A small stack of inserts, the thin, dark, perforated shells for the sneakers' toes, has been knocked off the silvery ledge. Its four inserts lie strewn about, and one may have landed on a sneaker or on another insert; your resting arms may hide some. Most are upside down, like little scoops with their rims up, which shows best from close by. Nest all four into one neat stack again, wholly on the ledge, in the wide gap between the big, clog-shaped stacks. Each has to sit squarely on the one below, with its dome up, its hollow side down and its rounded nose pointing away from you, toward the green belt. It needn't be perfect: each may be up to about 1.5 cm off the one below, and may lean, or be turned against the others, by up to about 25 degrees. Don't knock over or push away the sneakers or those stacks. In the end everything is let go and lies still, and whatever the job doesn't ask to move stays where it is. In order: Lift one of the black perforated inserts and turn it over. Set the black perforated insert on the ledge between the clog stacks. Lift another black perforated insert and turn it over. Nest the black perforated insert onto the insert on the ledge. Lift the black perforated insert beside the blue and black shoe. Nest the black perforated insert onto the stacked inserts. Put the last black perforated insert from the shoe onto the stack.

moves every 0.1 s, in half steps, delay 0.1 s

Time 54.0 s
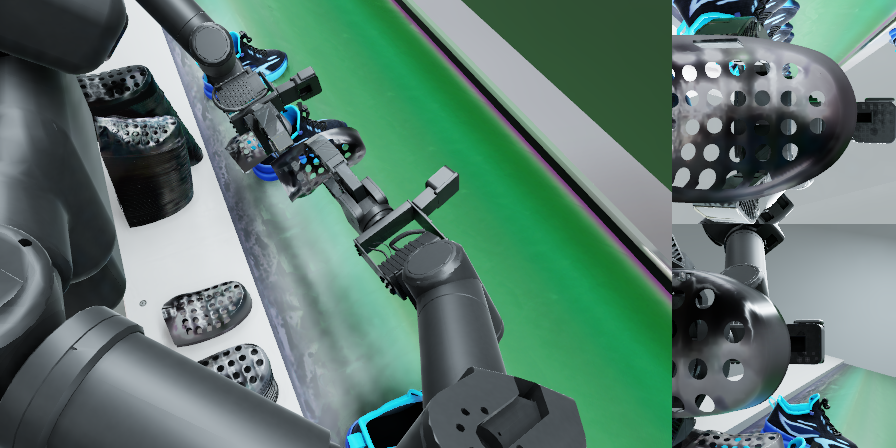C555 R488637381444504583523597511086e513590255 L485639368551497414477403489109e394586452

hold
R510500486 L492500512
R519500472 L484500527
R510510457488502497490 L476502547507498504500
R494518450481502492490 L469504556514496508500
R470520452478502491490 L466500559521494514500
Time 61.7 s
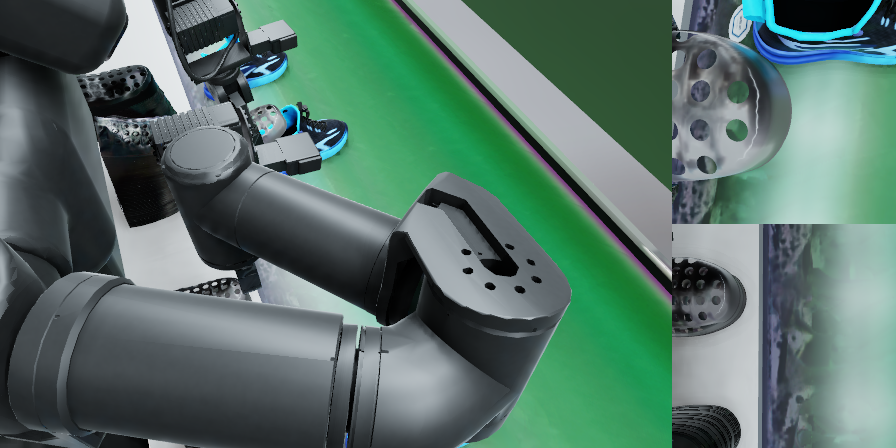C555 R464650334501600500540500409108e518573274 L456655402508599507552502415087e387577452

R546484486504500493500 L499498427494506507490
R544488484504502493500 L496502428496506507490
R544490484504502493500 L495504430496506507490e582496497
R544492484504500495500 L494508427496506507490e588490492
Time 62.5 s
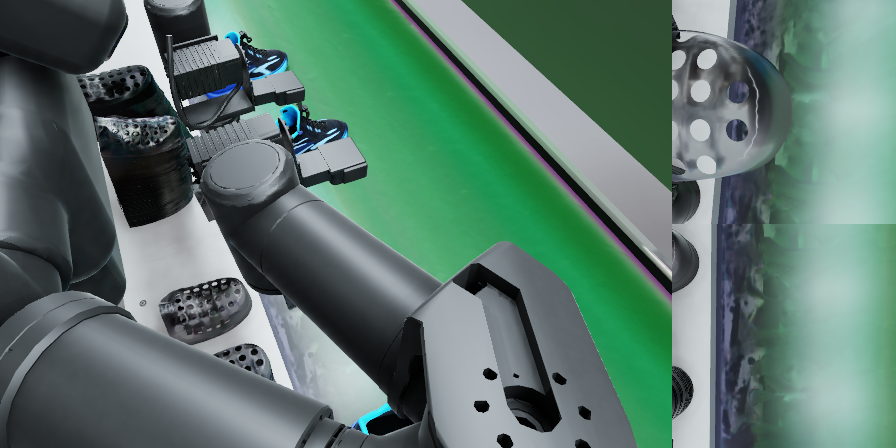C555 R481647327508600504541500409108e515565254 L455657373500600501547501412087e419581449

R547500482502502494500 L486522433496504507490e592488464
R547502482502502494500 L485524444501506504490
R545502482504500495500 L484528441498506506490
R545504482504500495500 L479534442496504507490
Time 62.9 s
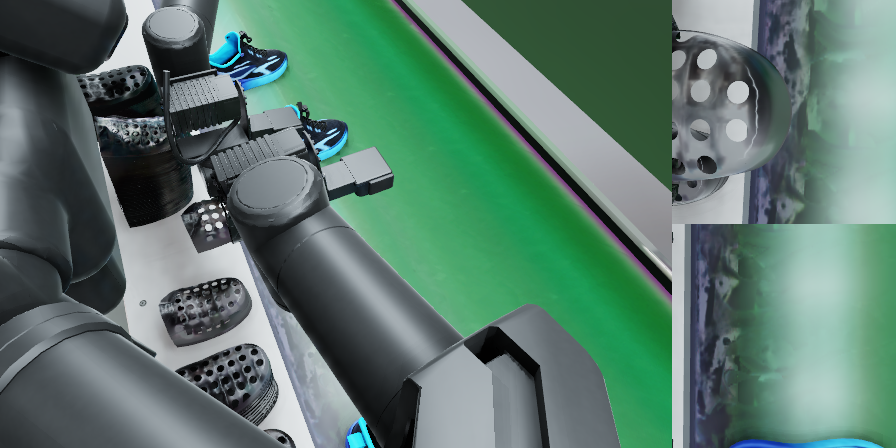C555 R489647324512599505541500409108e511563245 L453661360496600499544501410087e435582442

R545504482502502494500e481488465 L479538444496504505490e565510450
R545506482e482486470 L473542448498504506490e565506448
R547504482502502494500 L475542457
R545506482504502495500 L472548461499502504490
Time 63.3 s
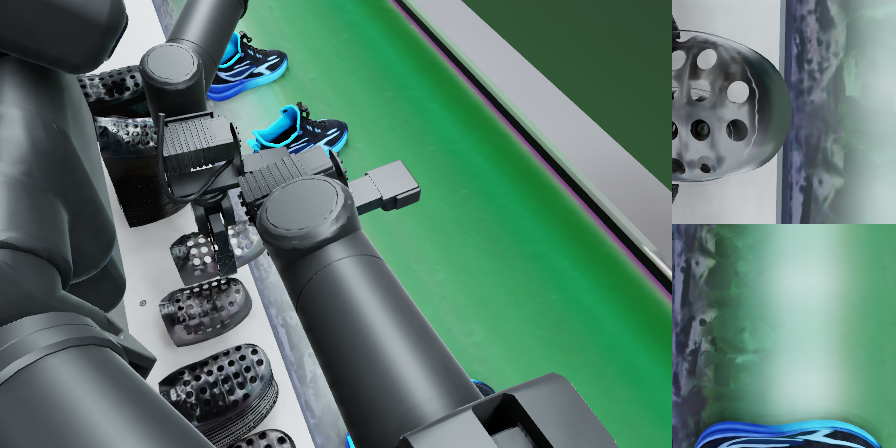C555 R498649320515599506540500409108e508562238 L448669349492600497542500409087e447586433

R539508482 L469548464498504506490
R526506489 L479532479e523510471
R523504492501500496500 L484526485e522504475
R523504492 L486526492
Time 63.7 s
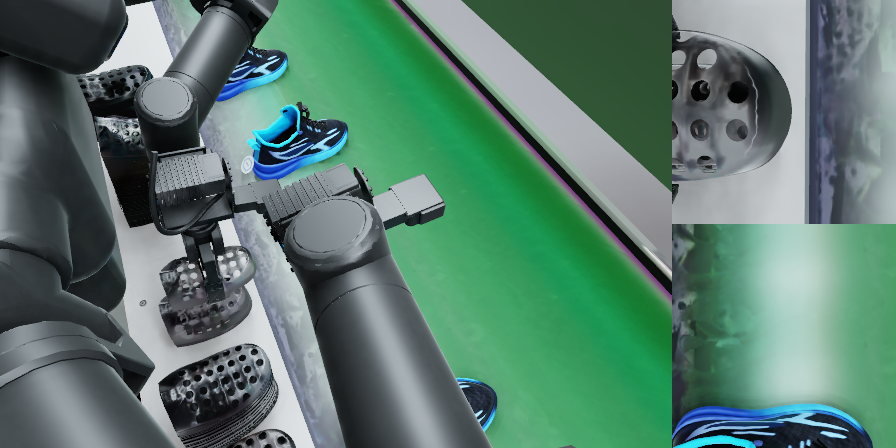C555 R504650317517598507540500408108e505563233 L444677342490599496540500408087e452592425

R521504492 L482526491
R519502493e494490492 L484522491
R514500496e493488494 L490516493
R512500495501500496500 L493514494
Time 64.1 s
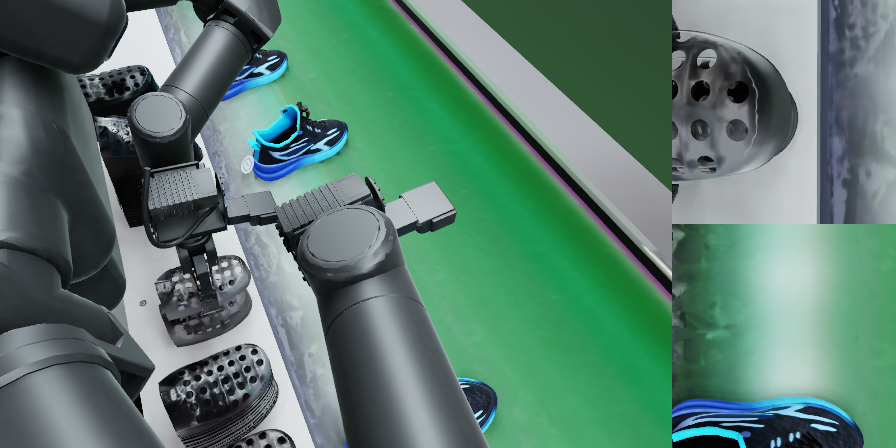C555 R508651316517598507540500409108e504563231 L441681341490599496540501408087e454594422

R509500496 L493512496
R505502497 L492512498
R507500498 L495510496
R509500498 L497510497
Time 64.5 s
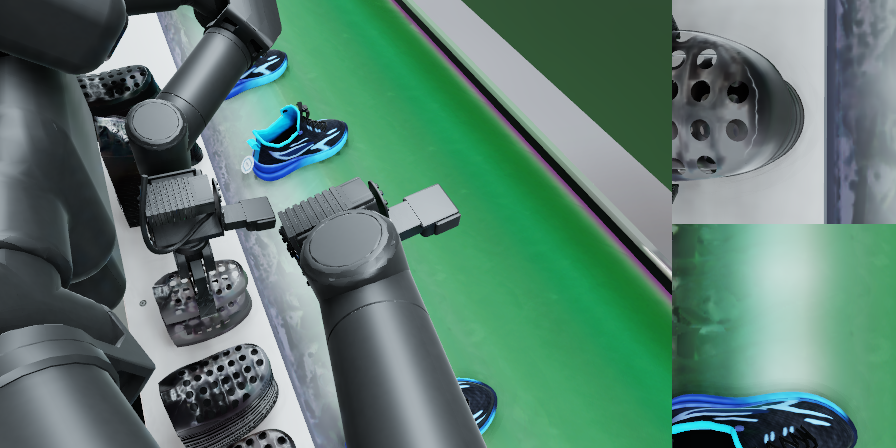C555 R509652315519598508541499409108e503562230 L439683340490599496540501408087e455596421

R509500498 L497510497
R509500498 L496510499
R504500499 L498506499
hold
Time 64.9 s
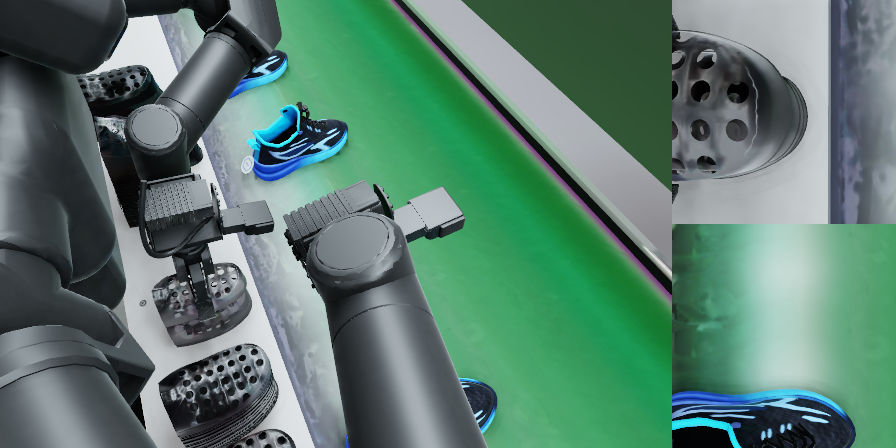C555 R510652314519598508541499409108e503563230 L439685340490599496540501408087e455597420

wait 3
L499512498
L497522495498500499490
L496530499
L498532501
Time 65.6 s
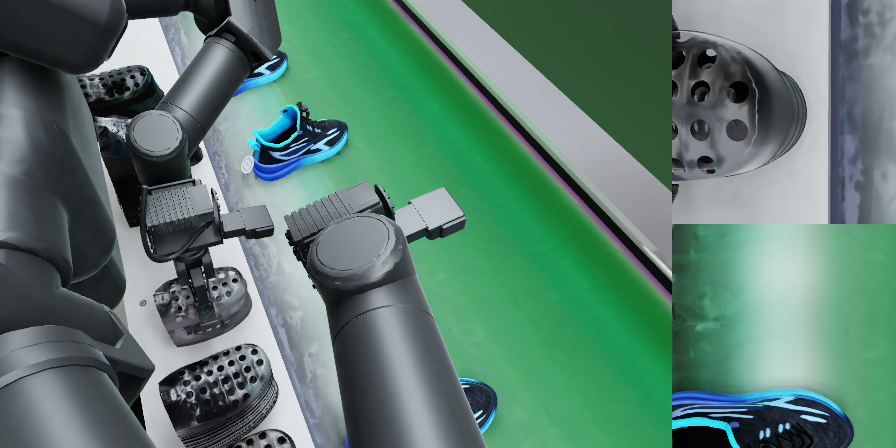C555 R511652314519598508540500409108e503563230 L439688339490599495540500408087e454599419

L498524501
L498516501e486518504
L498508499500500500522e488514507
L500504500499500502522
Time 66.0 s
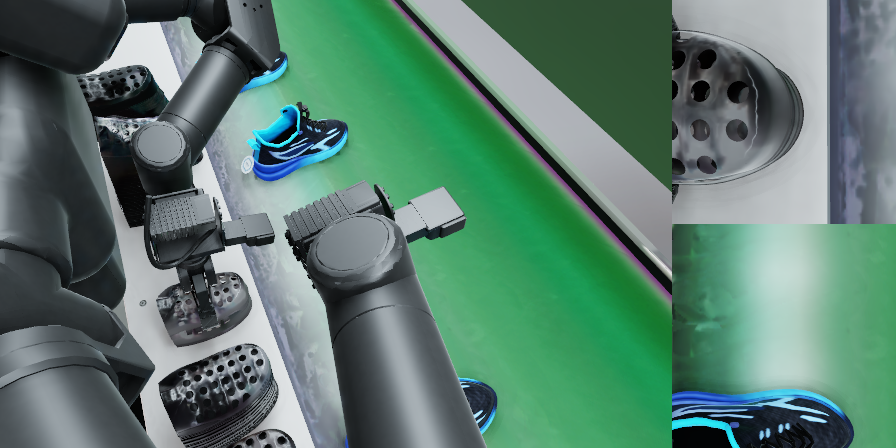C555 R511652314519598508540500409108e503563230 L438692339490599496540500408088e453601419

L502498499500500500520
L504498501500498500510
hold
hold
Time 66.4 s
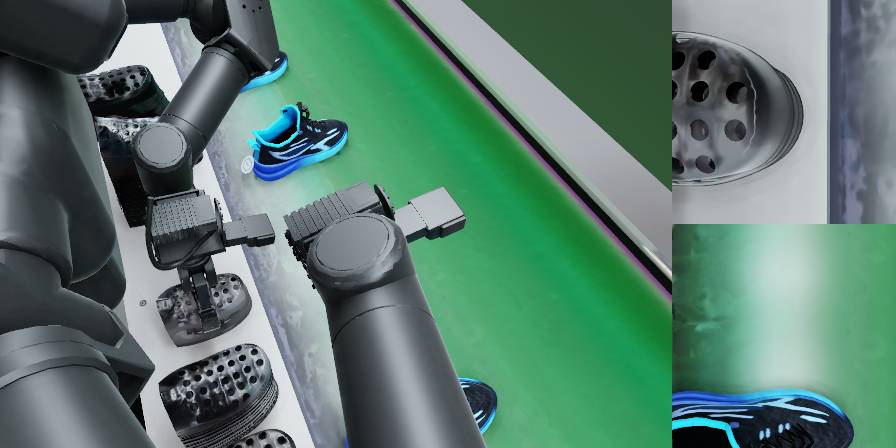C555 R511652314519598508540500409108e503563230 L438693339490599496540500408109e452602419

hold
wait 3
L502480501
L504462501
L510436503499500502500
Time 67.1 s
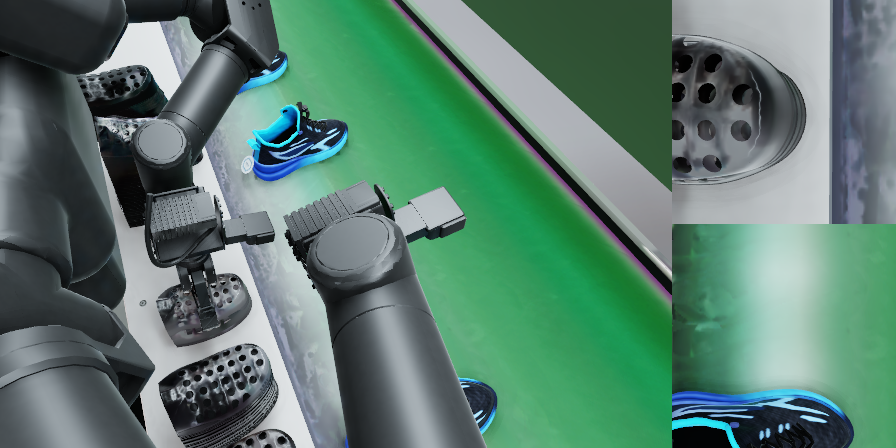C555 R511652314519598508540500409108e503563230 L438690339489599496540500408109e452600421

L511420505499500504500
L518412503494500507500
L520414504493500510500
L528430504496498507500
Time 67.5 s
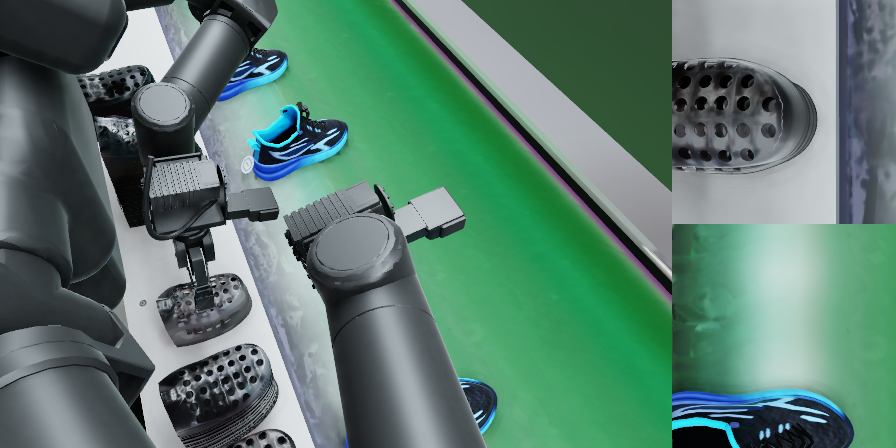C555 R511652314519598508540500409108e503563230 L439674340483598494540501408109e451594425

L527446502497498503500
L516472503
L508492500
hold
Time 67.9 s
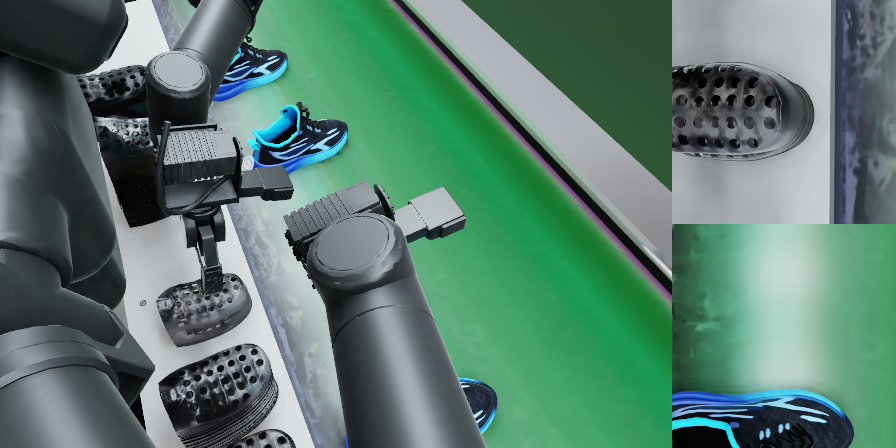C555 R511652314519598508540500409108e503563230 L443665341481598492540500409109e450590429

hold
hold
hold
hold
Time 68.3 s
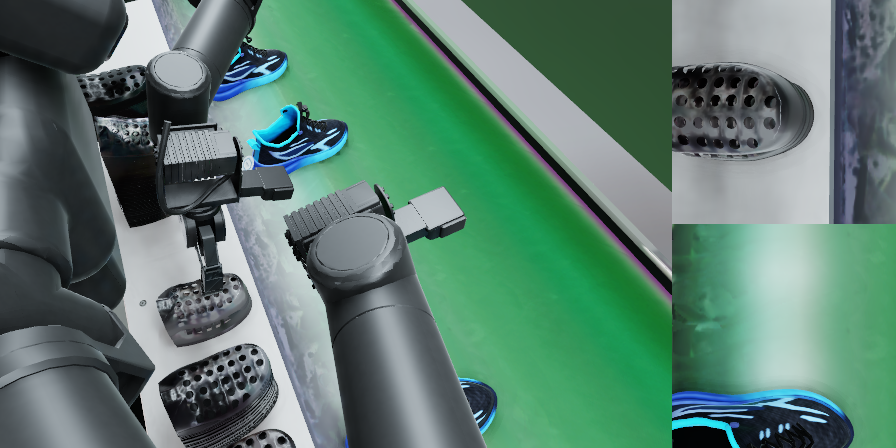C555 R511652314519598508540500409108e503563230 L443665341481598492540500409109e450590429

hold
hold
hold
hold
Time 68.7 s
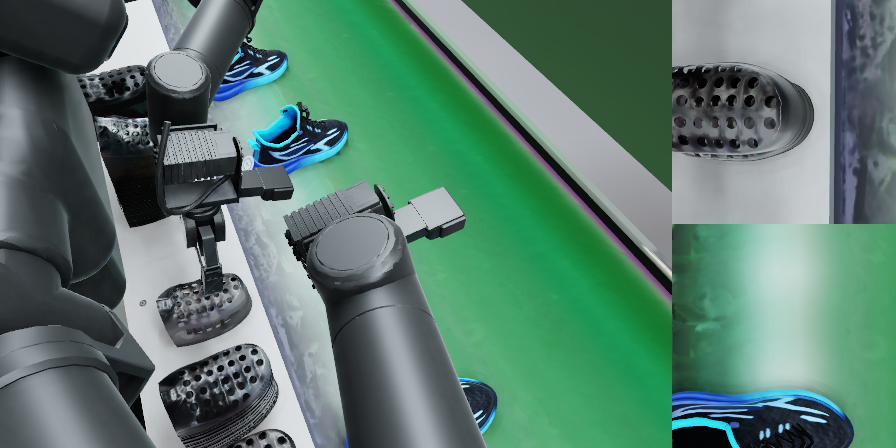C555 R511652314519598508540500409108e503563230 L443665341481598492540501409109e450590429

hold
hold
hold
hold
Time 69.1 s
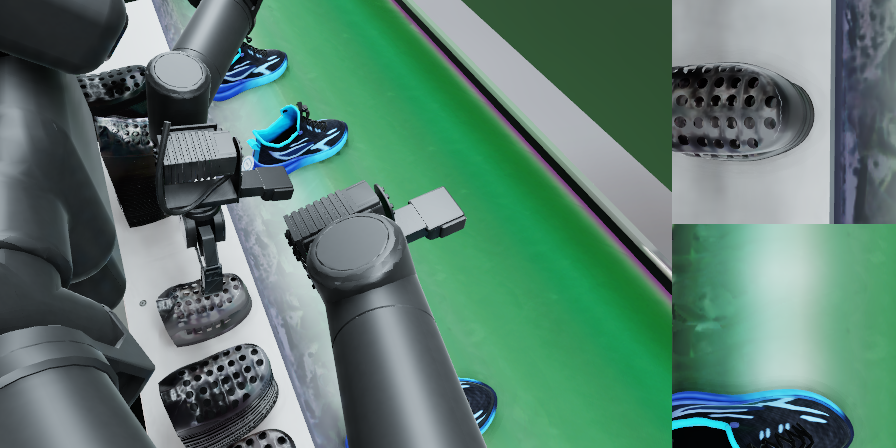C555 R511652314519598508540500409108e503563230 L443665341480598492540501409109e450590429

done
